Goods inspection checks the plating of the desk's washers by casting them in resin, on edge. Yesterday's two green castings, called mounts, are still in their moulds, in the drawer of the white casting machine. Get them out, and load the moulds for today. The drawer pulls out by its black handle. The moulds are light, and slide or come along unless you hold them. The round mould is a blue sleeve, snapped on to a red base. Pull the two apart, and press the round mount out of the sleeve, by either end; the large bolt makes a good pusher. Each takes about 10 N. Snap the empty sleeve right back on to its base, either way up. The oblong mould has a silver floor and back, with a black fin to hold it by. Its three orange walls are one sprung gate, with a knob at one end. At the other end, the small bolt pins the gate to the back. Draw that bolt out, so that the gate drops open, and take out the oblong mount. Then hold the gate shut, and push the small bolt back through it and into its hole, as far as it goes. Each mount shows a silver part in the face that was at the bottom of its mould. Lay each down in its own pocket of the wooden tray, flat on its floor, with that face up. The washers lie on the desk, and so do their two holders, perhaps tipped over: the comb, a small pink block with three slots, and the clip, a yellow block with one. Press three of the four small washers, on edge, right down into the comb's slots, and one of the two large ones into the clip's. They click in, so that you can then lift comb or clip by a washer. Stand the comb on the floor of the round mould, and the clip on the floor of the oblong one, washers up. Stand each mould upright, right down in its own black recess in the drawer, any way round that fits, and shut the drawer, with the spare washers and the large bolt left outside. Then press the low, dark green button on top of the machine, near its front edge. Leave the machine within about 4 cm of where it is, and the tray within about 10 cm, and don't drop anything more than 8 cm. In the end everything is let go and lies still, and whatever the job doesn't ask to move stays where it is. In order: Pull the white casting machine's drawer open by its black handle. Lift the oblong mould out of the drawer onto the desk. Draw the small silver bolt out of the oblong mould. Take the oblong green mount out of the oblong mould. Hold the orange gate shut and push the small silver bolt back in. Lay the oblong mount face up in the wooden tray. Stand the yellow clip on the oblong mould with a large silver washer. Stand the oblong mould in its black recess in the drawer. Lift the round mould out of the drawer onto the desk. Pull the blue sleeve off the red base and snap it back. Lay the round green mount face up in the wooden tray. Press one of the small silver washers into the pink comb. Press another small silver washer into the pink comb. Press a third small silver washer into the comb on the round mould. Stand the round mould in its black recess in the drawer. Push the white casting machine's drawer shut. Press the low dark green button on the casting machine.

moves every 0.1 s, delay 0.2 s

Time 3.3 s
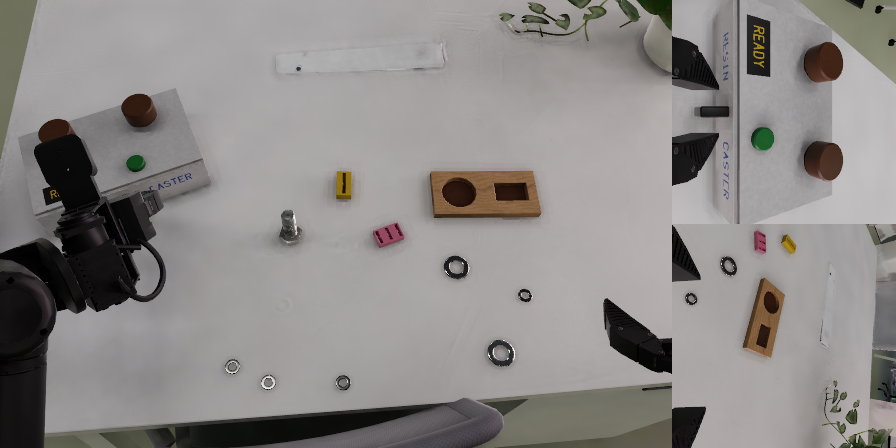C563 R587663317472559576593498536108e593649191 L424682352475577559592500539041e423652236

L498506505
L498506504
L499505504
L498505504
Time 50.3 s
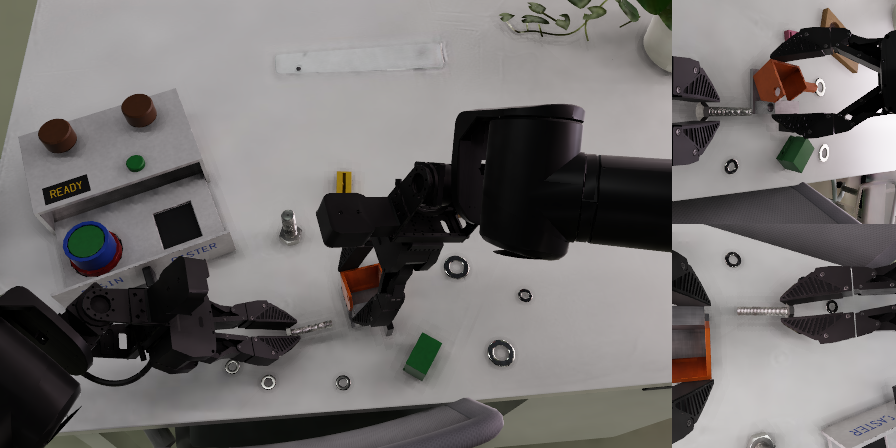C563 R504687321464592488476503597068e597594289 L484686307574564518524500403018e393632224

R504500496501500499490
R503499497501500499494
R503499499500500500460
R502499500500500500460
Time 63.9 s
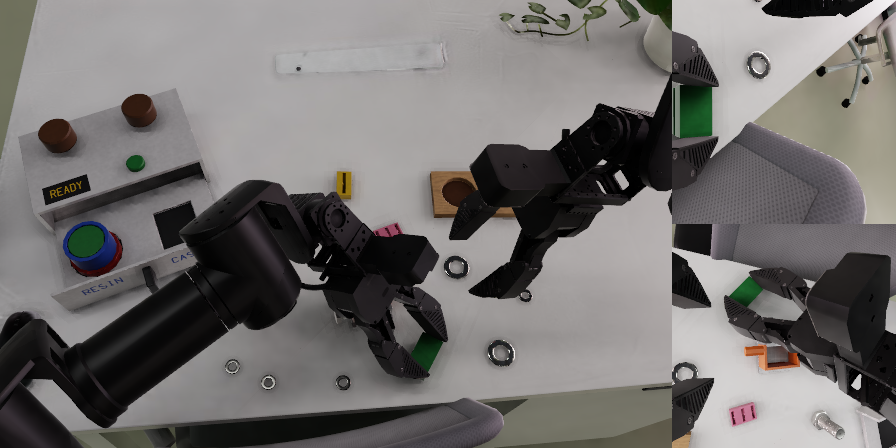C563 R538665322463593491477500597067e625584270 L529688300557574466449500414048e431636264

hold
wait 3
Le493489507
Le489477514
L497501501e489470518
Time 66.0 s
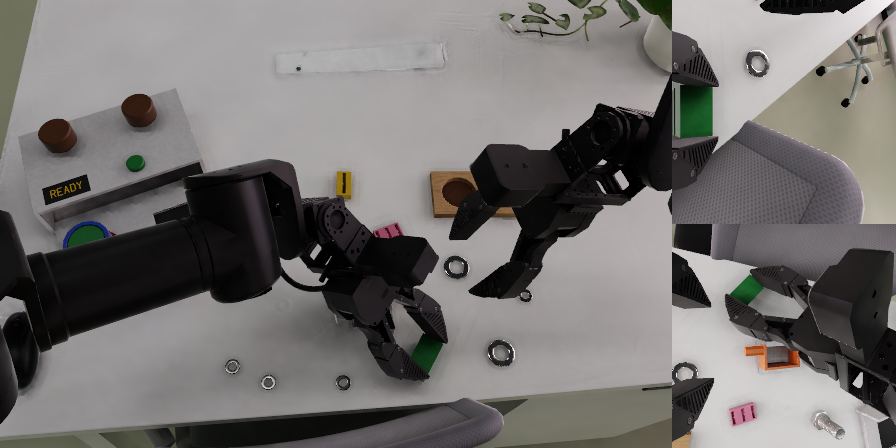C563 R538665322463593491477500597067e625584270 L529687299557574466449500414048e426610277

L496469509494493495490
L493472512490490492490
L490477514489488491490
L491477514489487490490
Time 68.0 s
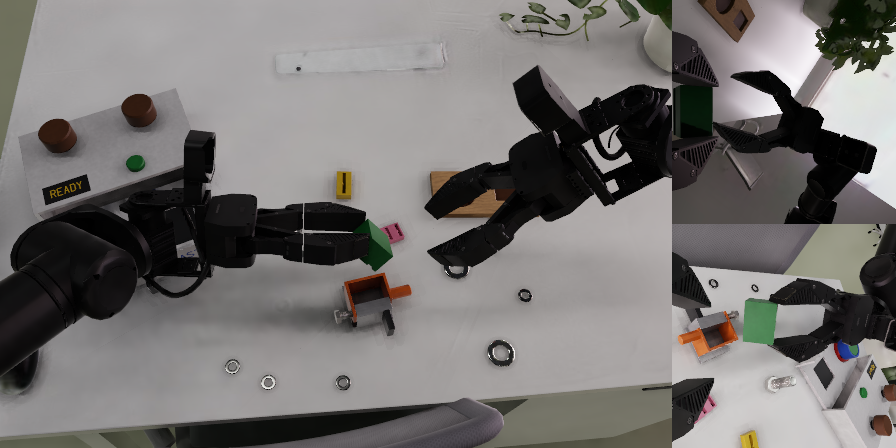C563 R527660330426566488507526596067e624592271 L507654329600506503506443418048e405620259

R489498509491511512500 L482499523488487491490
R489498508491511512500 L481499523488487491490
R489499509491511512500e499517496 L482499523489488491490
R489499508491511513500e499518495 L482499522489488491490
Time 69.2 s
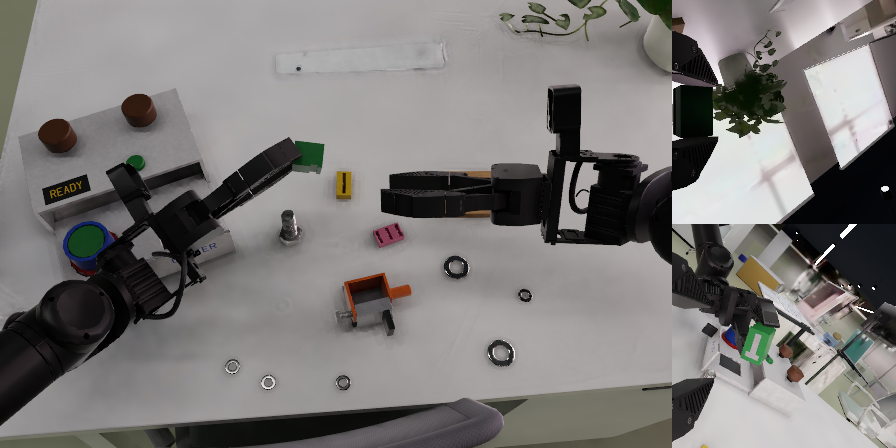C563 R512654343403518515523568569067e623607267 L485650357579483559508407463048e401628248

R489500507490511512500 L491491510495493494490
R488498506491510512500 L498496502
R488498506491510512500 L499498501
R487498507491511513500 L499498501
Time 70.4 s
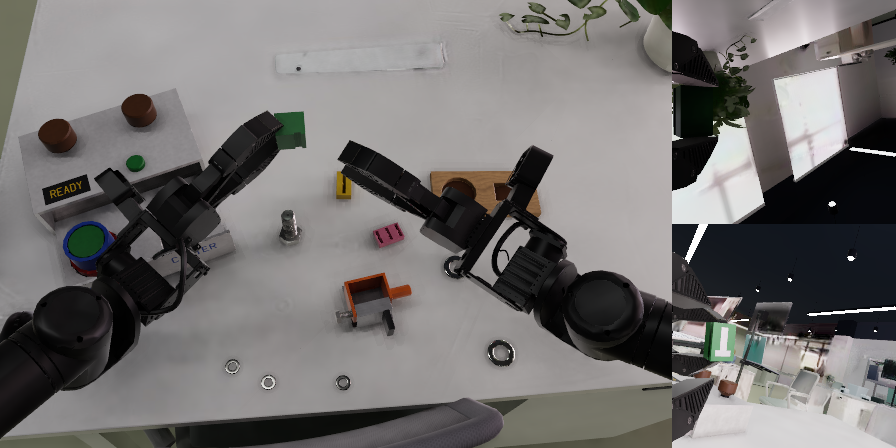C563 R500650353416486553506594534067e614626263 L481648362569483570503403475048e400629246

R496499503496504505500 L500497500
R494499502496504506500 L500497500
R495500503496505506500
R496500502496504505500
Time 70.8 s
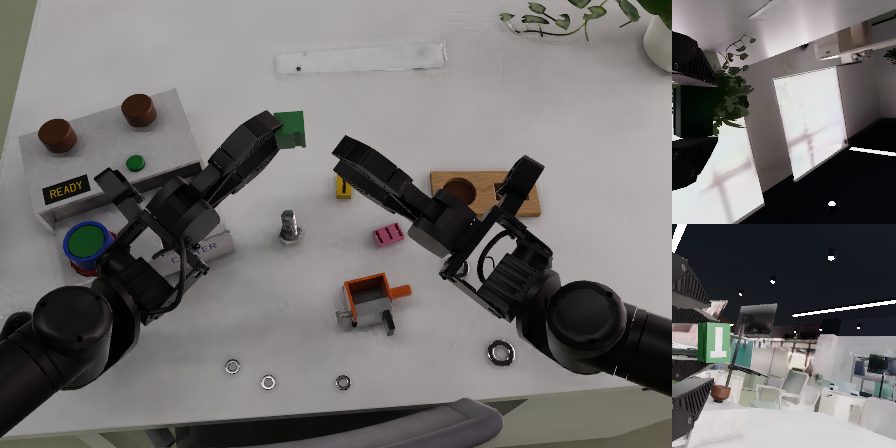C563 R498649354420483558502595530067e612629262 L480647362569483570503403474048e400629246

R497501500497502503500
hold
hold
hold
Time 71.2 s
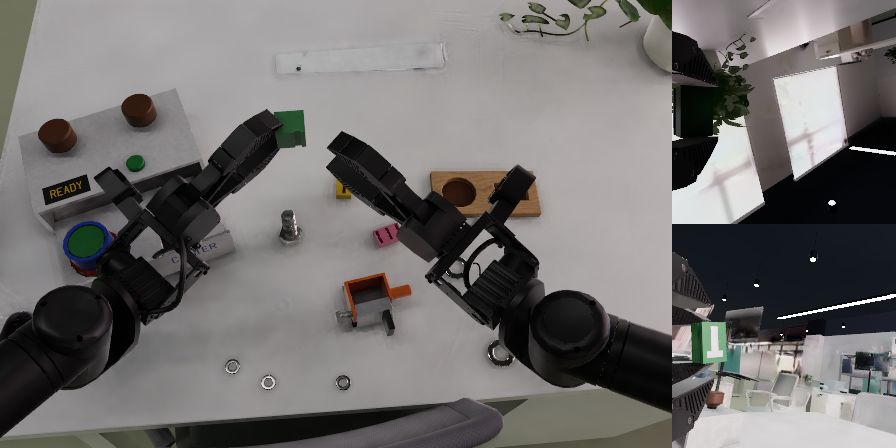C563 R497649355424481562498596526067e609631262 L481647362569483570502403474048e400629246

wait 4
R493498507
R487496512
R486493514
R489494512
R493496509
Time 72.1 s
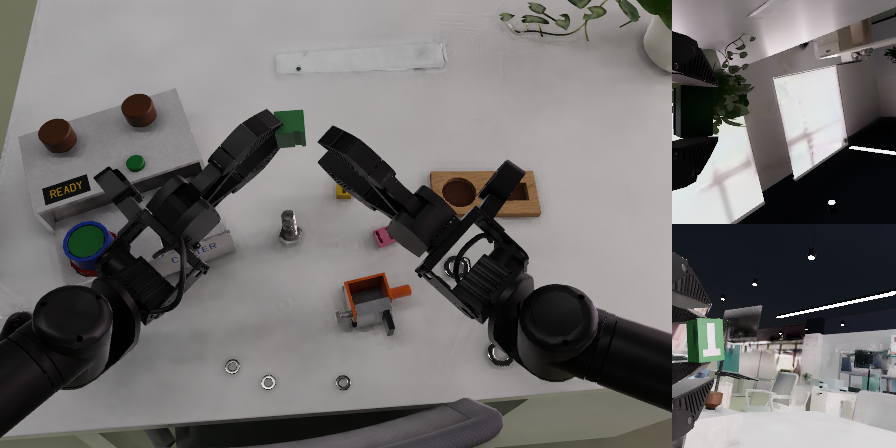C563 R494649358424482562498597525067e607632264 L480647362569483570502403474048e400629246

R494497507
R495498506
R495497506
R496498506
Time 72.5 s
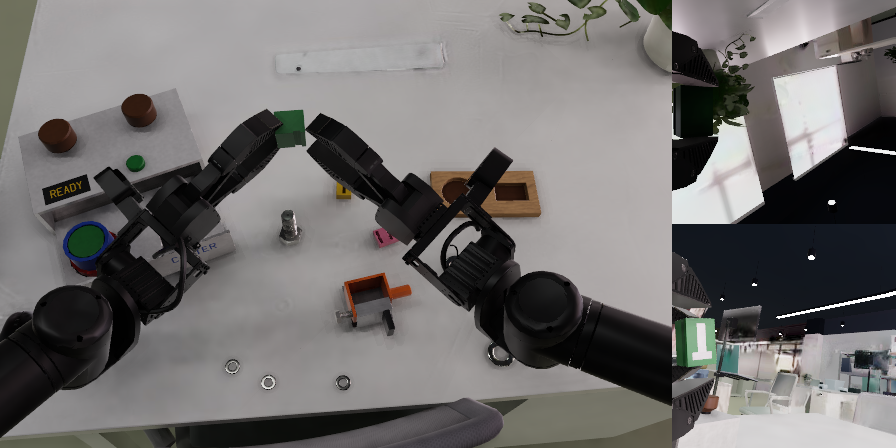C563 R490647361424482562497597525067e603633266 L480647362569483570502403474048e400629246

R495498505
R497499504
R497499503
R498499503
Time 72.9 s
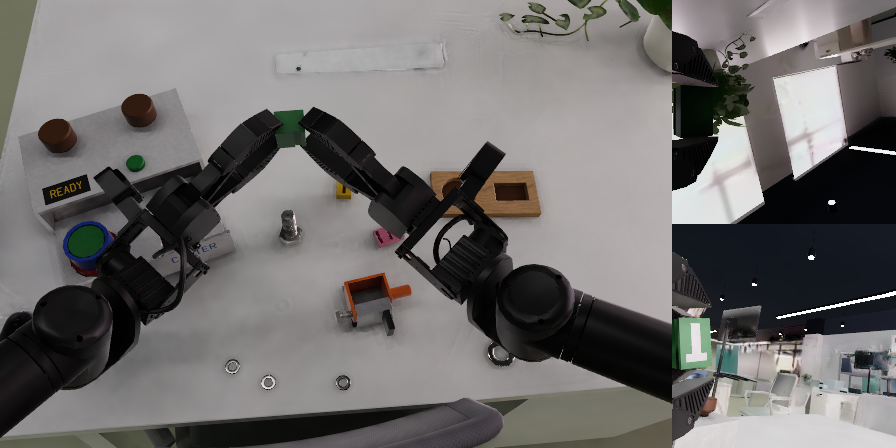C563 R488647362424482562497597525067e601633267 L480647362569483570502403474048e400629246

R498499502501500499460
R500500502501500499460
R500500501500500499460
R501500501500500499460
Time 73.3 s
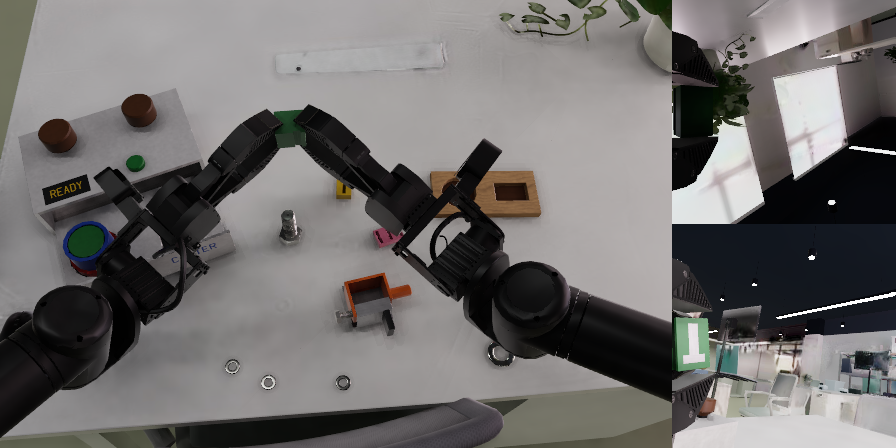C563 R487646363424482562498597526054e600633268 L480647362569483570502403474048e400629246

R501500501500500500460
R501500500500500500460
hold
hold
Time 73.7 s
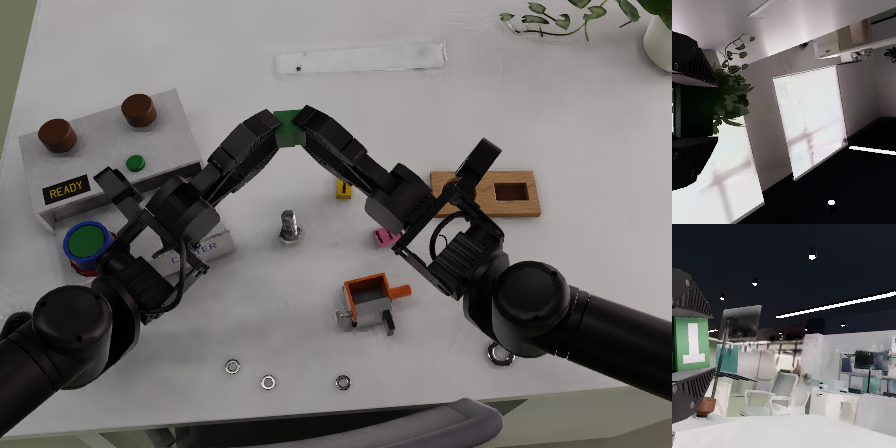C563 R487646363424482562498597526048e600633268 L480647362569483570502403474048e400629246

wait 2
L500501500500500500522
L500501500500500500522
L500501500499500500519
L500501501499500500508
hold
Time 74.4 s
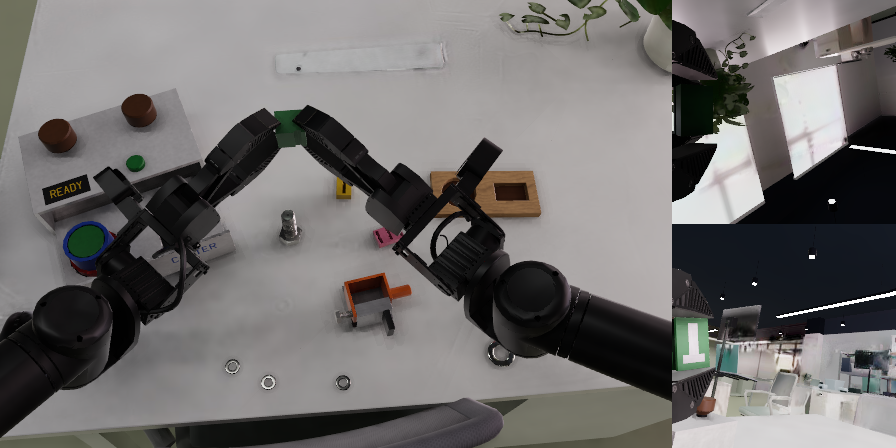C563 R488646363424482563498597526048e600633268 L481647362569482570502404474064e400629246

hold
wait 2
L491503493
L484504485
R505501496 L480506480
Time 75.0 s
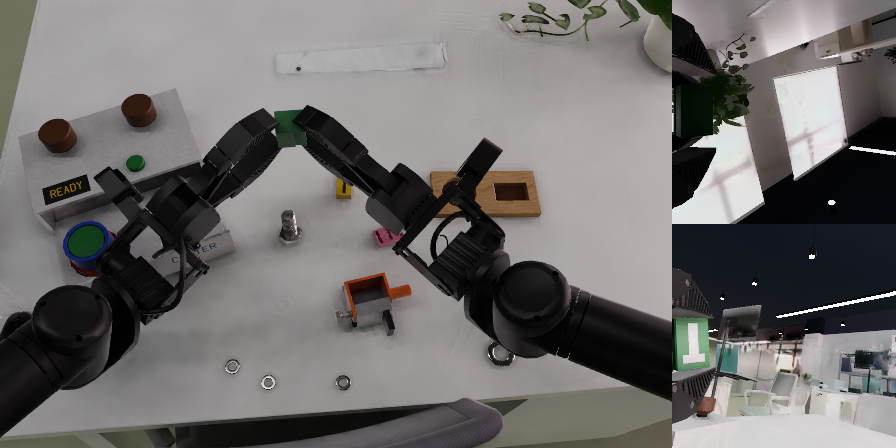C563 R488646363424482563498597526048e601632268 L480647362569483570502403474068e400629245

R511503491 L482505480
R522509493498500492490 L499510484504503506500
R530513498496500485490 L518514488508506513500
R535510502497500483490 L526514490508507514500
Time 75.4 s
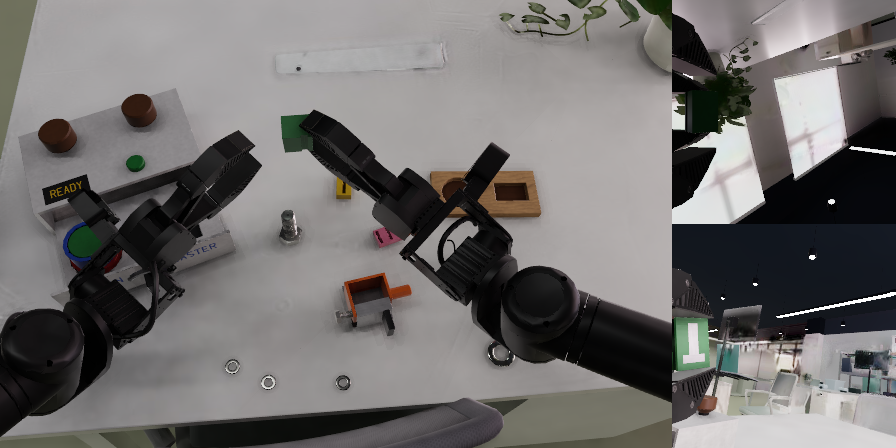C563 R491648361424484562500597525048e604631267 L474649355570484569504404473068e395626240

R533509501497500483490 L524514491508506514500
R533510500496501483490 L524514491509506515495
R533509500496501483490 L525514491509506515495
R533509501496500483490 L525512491509506514495
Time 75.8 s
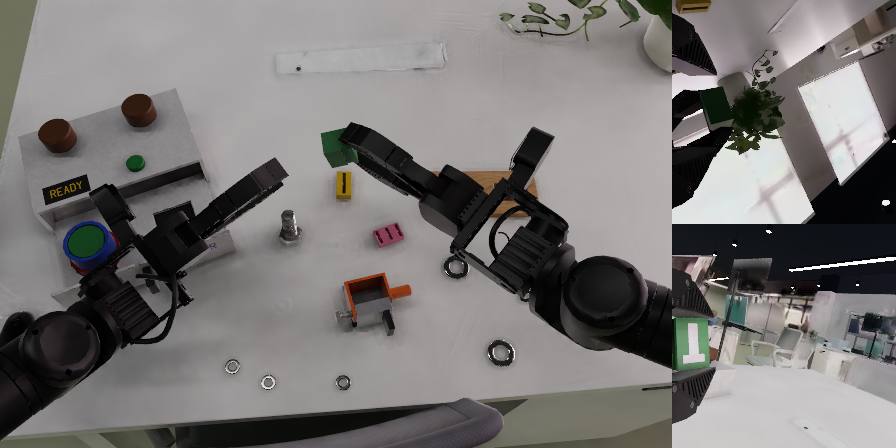C563 R504654362423508563524595519048e616623264 L484655350579492561521410461068e397627242

R533509502496500482490e516484493 L526513491509507514500
R533509502497500482490e513486493 L526512491509507515500
R533509502497501484490 L526511491508506515500
R534510502496501483490 L527510489508507514500
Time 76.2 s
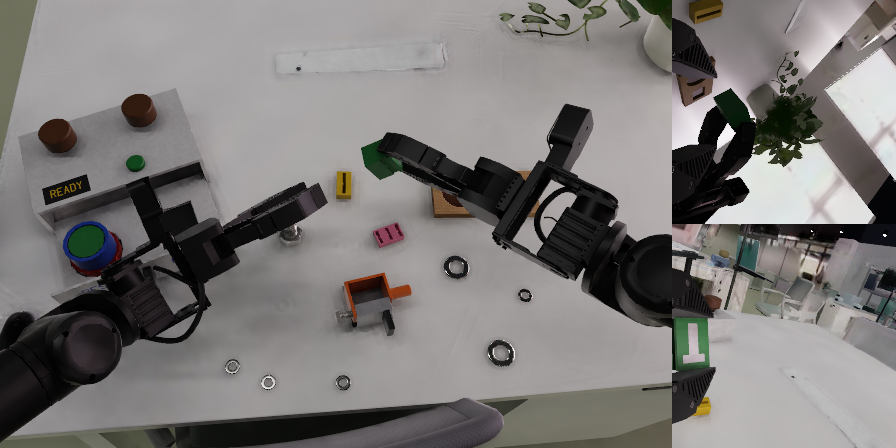C563 R518660362428532562549586513048e623615262 L494661346585503552535423447063e399627246

R533509502496501483490 L528511488509508514500
R533508503496500483490 L527511489509507514494
R533510502496500483490 L528510489509507514494
R535509504497501483490 L528511488509507514494
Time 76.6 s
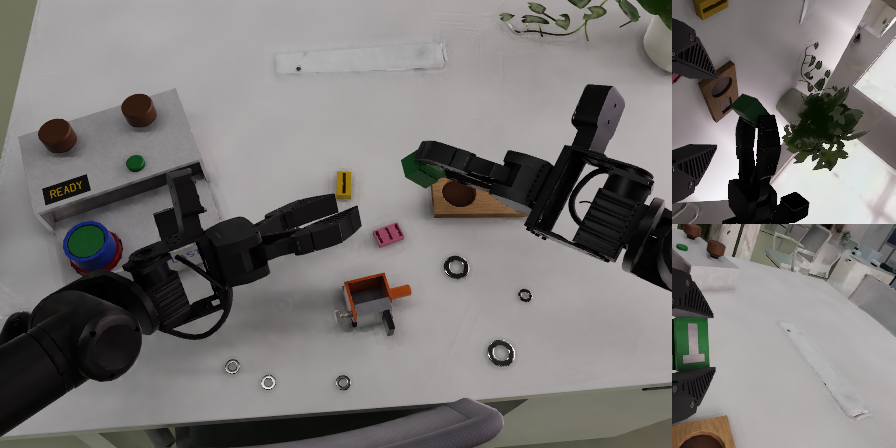C563 R532666362440553560569572507048e627609261 L504667343588517545545439435062e401625250

R534510503496501482490 L527511489508507514500
R534510503496501482490 L527512489508507515500
R533509504496501483490 L527512489509508515500
R532510503496500483490 L526513489509508514500
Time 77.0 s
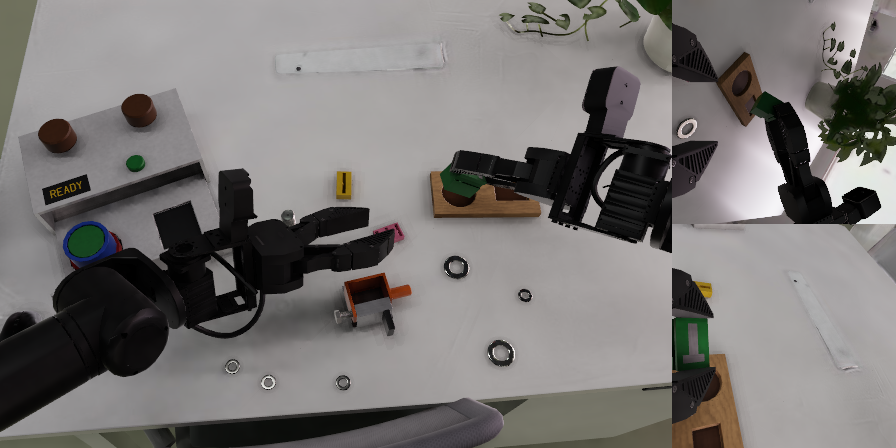C563 R547672362457570556586551502048e628604262 L515672339586531540550458424056e404624255

R531510503496500484490e494501507 L524515490509507514500
R518505503498500491490e496504504 L515508493505504508500
R514505502498501492490 L513507493504504507500
R518508501497501490490 L512511494505504509500
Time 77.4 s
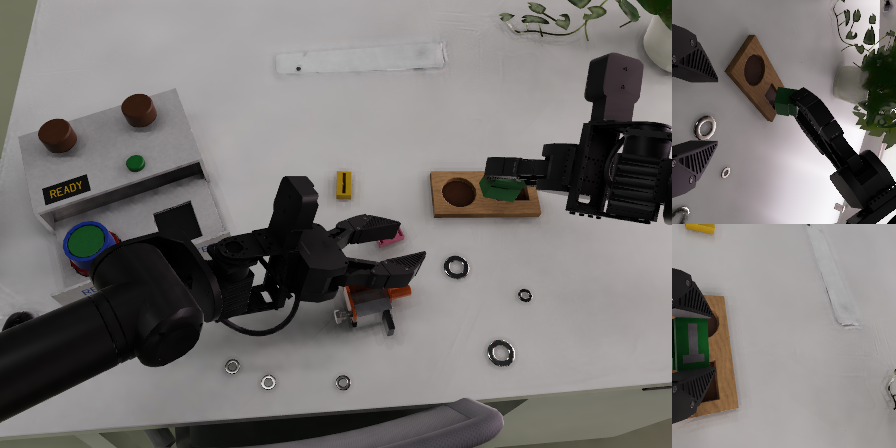C563 R560676363475581552595530500048e626603265 L524678335583543536549478416056e408622261

R517506502498500491490 L516508493505505508500
R512503502499500494490 L510506495503503505500
R504501501 L508506496503502505500
L508507496503503505500
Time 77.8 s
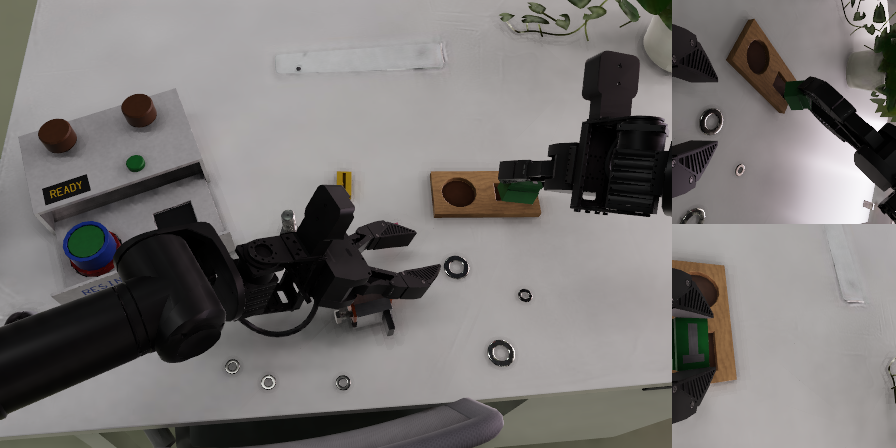C563 R567679363485586550598518498048e625603266 L529682333579550535546488412056e412621264

L510504495503503504500
L506504497502502504500
L505504497502502503500
L506503498502502503500
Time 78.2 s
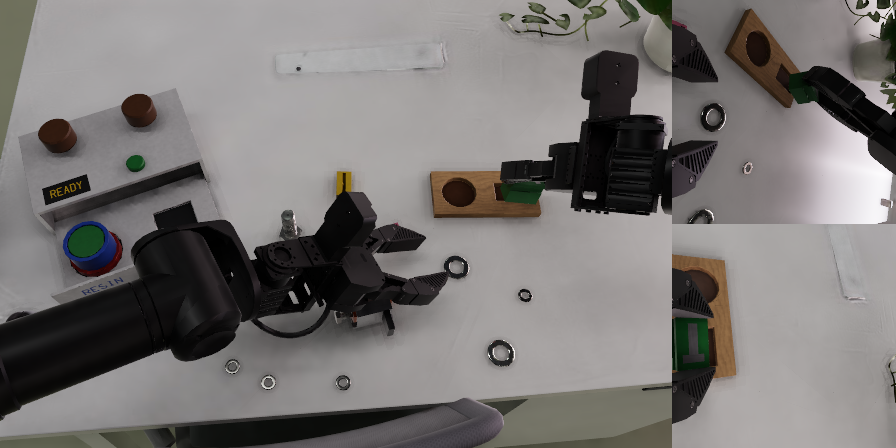C563 R567679363486586550599517498048e625603267 L532684332577554534544494410056e414621266

L506504497502502503500
L505503498502502503500
L503503499
hold
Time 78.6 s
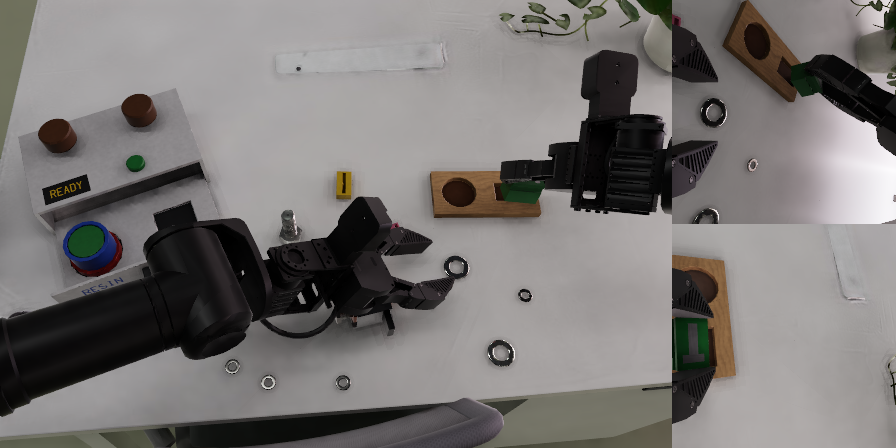C563 R567679363486586550599517498048e625603267 L534685331575557534542499409056e416620268

hold
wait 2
R500504505 L511509504
R499507509 L519516508
R499506506 L516514504
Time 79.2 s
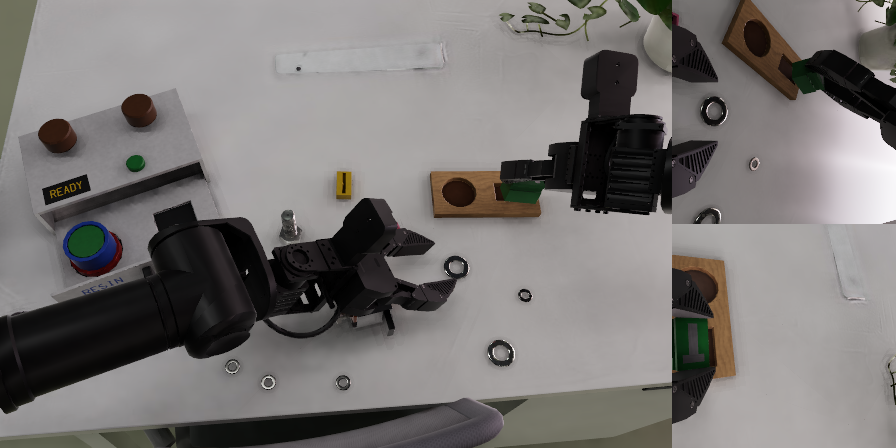C563 R567679364487586550599516498048e624603267 L535686332575557534541500409056e417620268

R498506507 L510512504
R499509510 L511511505
R498506506 L509507502
R499504501 L504504501
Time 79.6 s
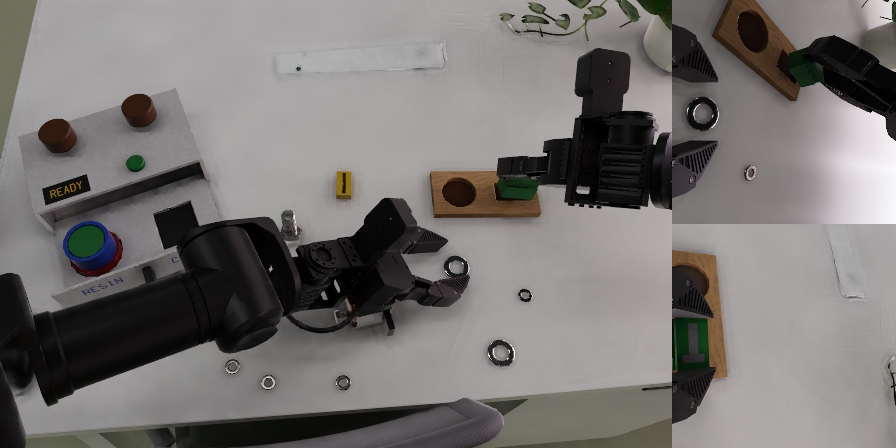C563 R567682367487586550599516498048e622604269 L541691335574558534541500409056e424623270

R499504500 L502502501
R500505500 L503501499500500500460
R500505500 L502500498500500500460
R501504500 L501500498500500500460
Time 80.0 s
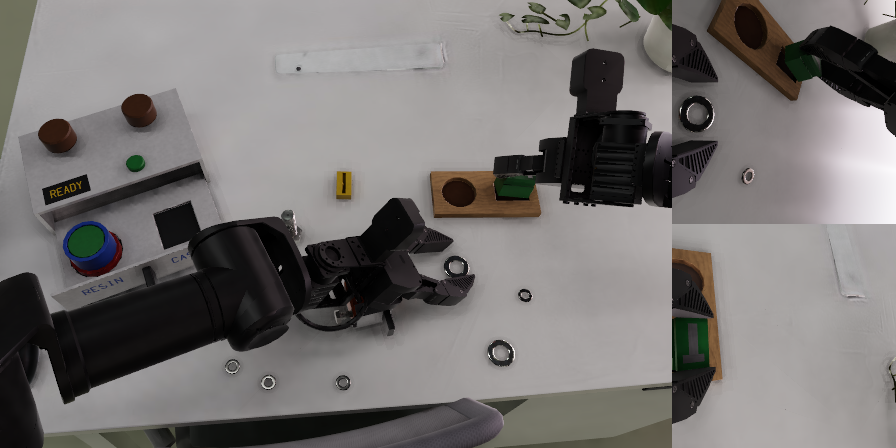C563 R567683368487586550599516498048e621605270 L543693336574558534542500409051e427624271

R501503501 L500501498500500500466
R502503501 L500501498500500500466
R502502501500500499490 L500501498500500500466
R501502500501500499490 L500501498
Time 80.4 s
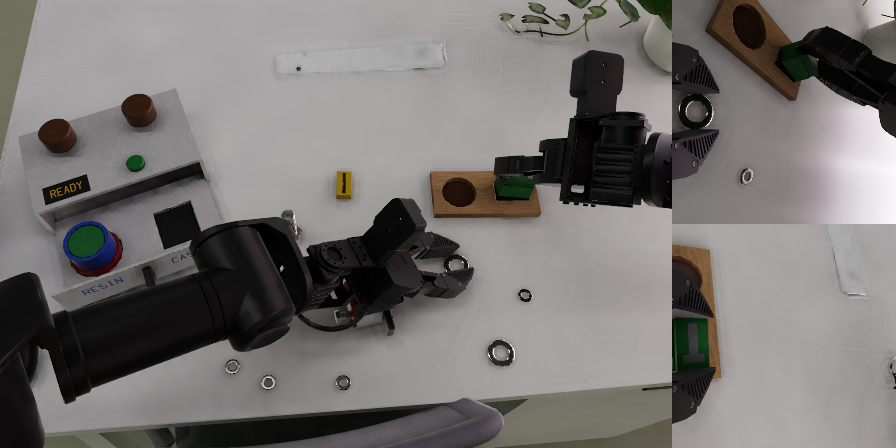C563 R567684369487586550599516498048e621605270 L543693336574558535542501409035e427624271

R500501500502500499490 L500501498
R500503499502500499490
R500505498502500498490
R500505497502500498490
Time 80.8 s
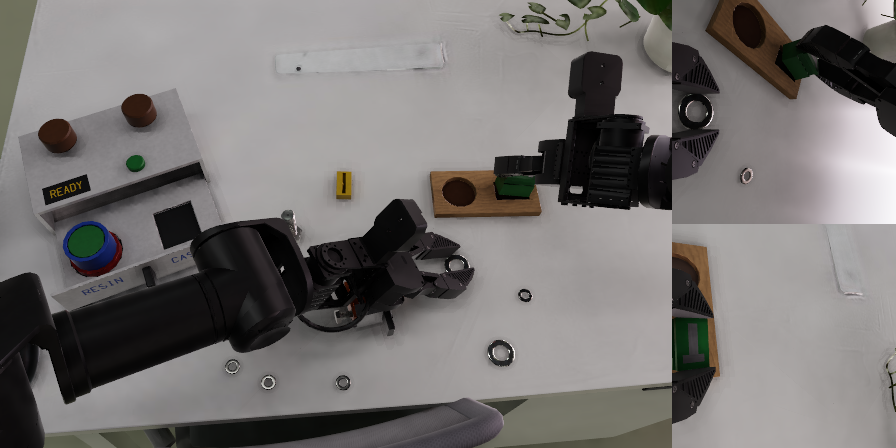C563 R567685370488585552599515498048e621606270 L543693336574557535542501409035e427624271

R499505496503500498490
R499504495506500497490
R498504494507500495490
R498505493508500494490
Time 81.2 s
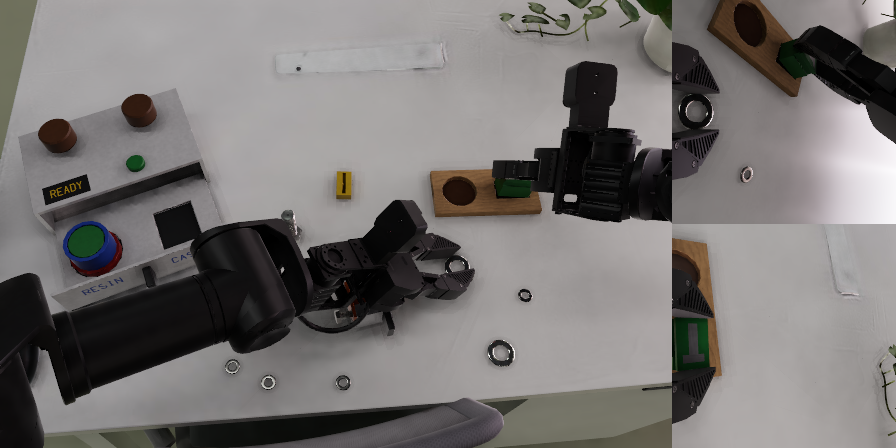C563 R567685370491582556599512499048e621607269 L543693335574557535542501409035e427624271

R497504493508499495490
R497506492508499495490
R498506494509500494490
R498506494504500497490
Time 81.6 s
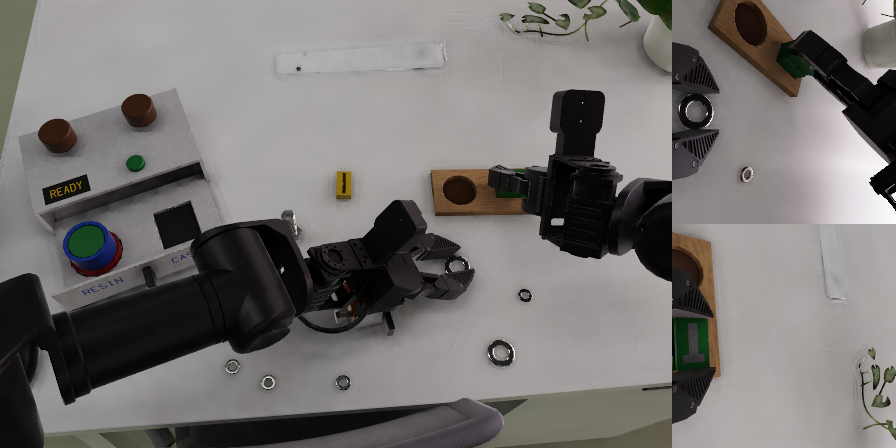C563 R567686369497574567600504500048e623610266 L543693335574557535542501409035e427624271

R497505495
R498503497
R498503497
R498503497
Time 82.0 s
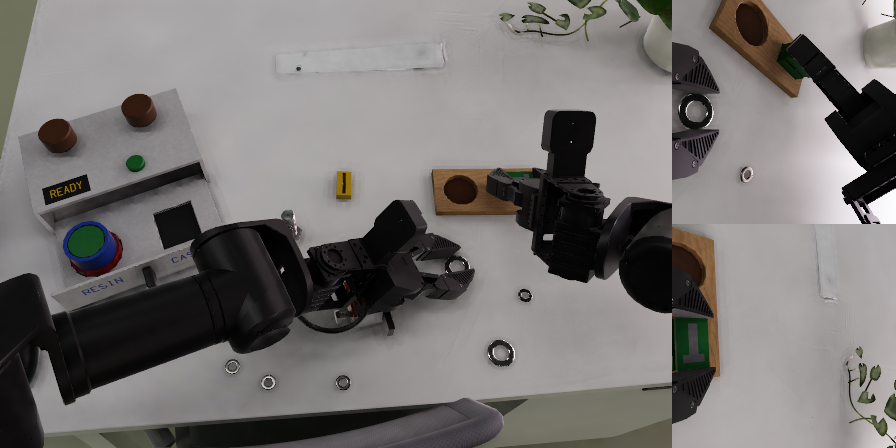C563 R567686368500570571600500500048e623612265 L543693335574557535542501409035e426624271

R498503497
R499503497
R499503497
R499503497
R499503498
R500503498
R500503498
R500503498
R500503498
R500503498
R500502498
R500502498
R500502498
R500501498 L500493500
R500500498 L500486500
R500500499500500500515 L489479502501505495490
R500500500500500500515 L479474504503510489490
R501500500500500500513 L470477509504510488490
R501495504501500500506 L471478506504510488490
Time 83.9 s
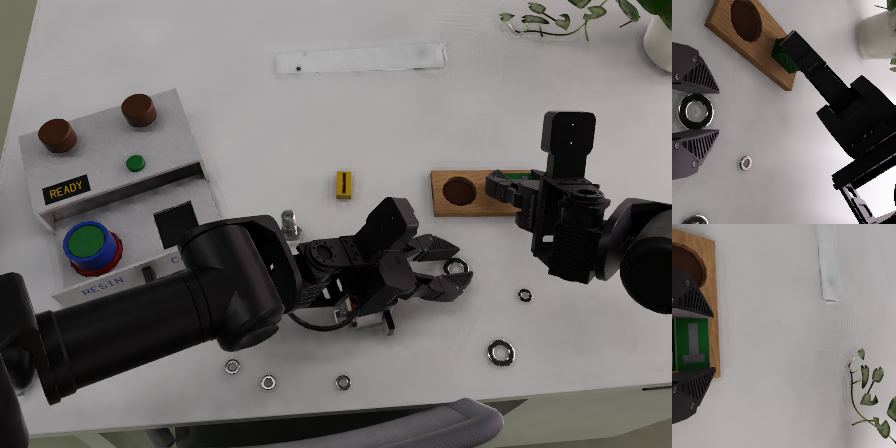C563 R566687367500571571600500500052e623611265 L540689333579554530536499407035e423623270

R502495504 L472477506504510488490
R502494505 L471478507504510488490
R502488500 L471478507504510488490
R502483494 L470478507503510488490
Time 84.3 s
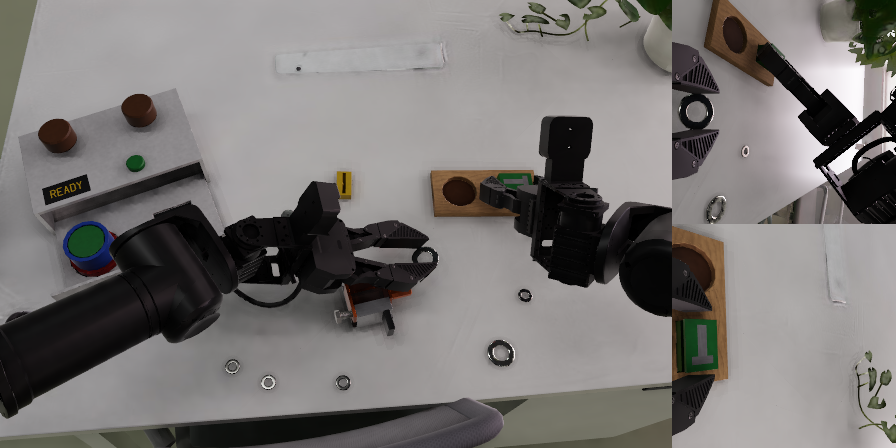C563 R566688366499572570600500501061e623611264 L528681333591539517519498402035e417624266

R502480492 L483485508502505492490
R502480493 L496493508502500497490
R494484493502501507493 L503493502
R487487493502500515493 L503493502
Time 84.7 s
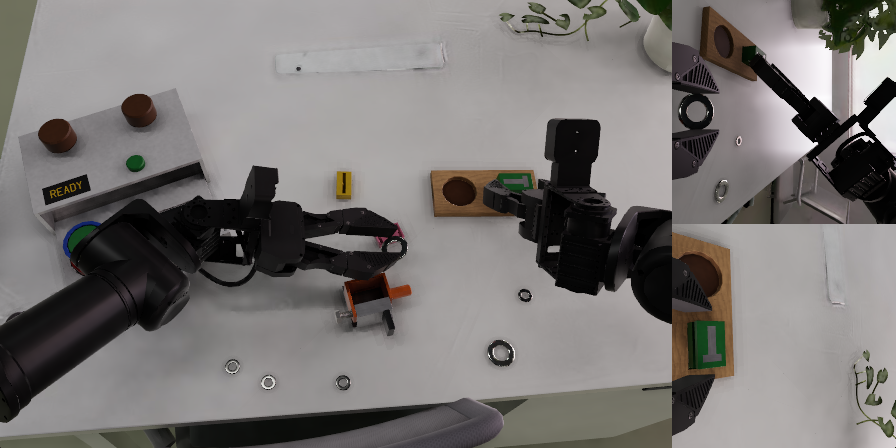C563 R566684362499572570600500501061e626610262 L518676334596527508509499400035e418627265

R485490491501500518487 L503493502
R487490492500500518490 L503493503
R485490492501500518486 L503493503
R487490492501501517490 L503493502
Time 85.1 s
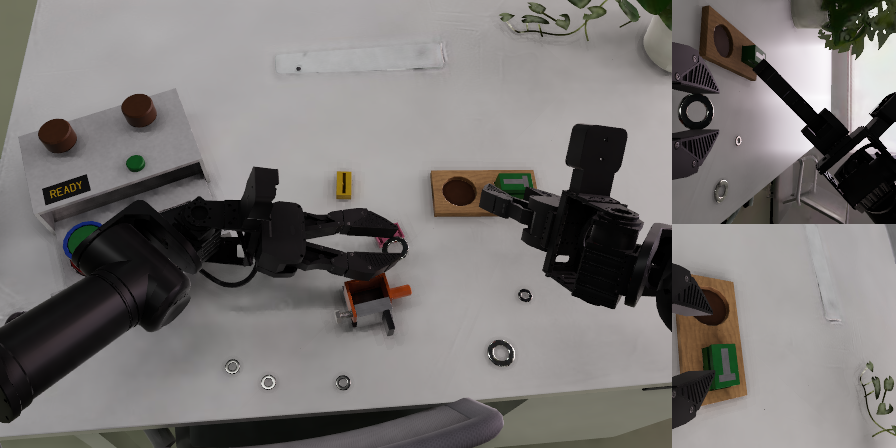C563 R559681357483570569598522502051e630608257 L519676334596527508509499400035e419627265

R485492490500500517486 L502493502
R485491492501500517490 L502493502
R486491492501500518486 L502493502
R486492491500500518490 L502493502
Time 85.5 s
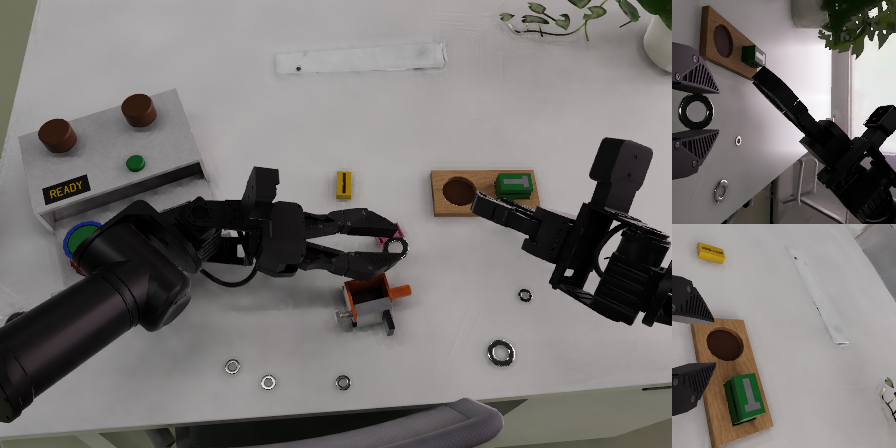C563 R552679352464564568588547502037e633607252 L519676334596527508509499400035e419627265

R487492491500500517488 L502493502
R485491491501500517492 L502494502
R486492492501500517491e502507490 L502496502
R486493491500500517494e501508491 L501497501
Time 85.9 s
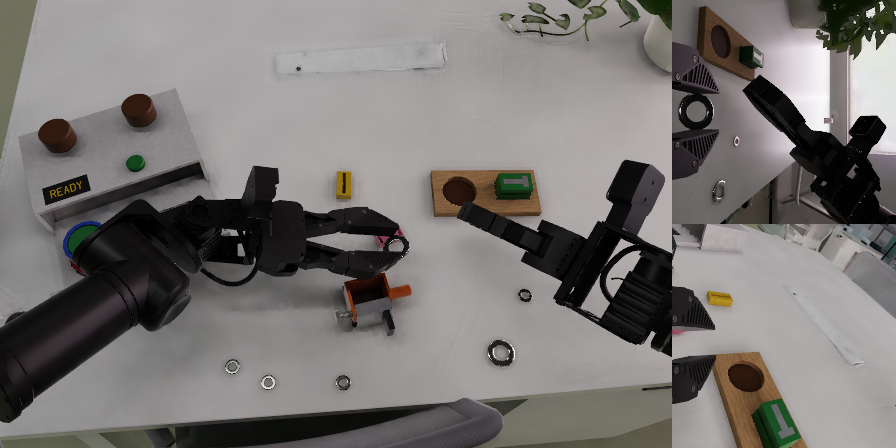C563 R544676346447553567572569503023e635607249 L519675335596526508508500400035e419627265

R493496496500501510500 L501498501
R494496498501500508500 L501498501
R490491498502500511500 L501498501
R492495497500501510500 L500498501
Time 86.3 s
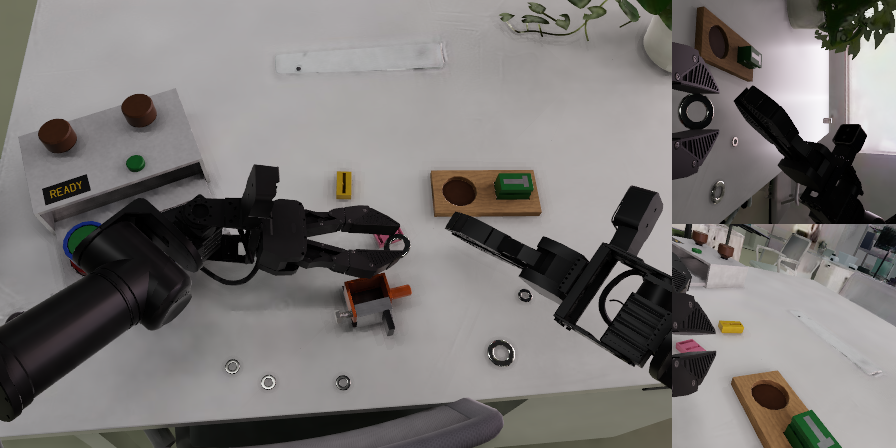C563 R538675342437542566557582502016e635609246 L519675335596526508508500400035e419627265

R496497500500501506500 L500498501
R497496501501500505500 L501498501
R497495501501500505500 L501498501
R497496501501500505500 L500498501
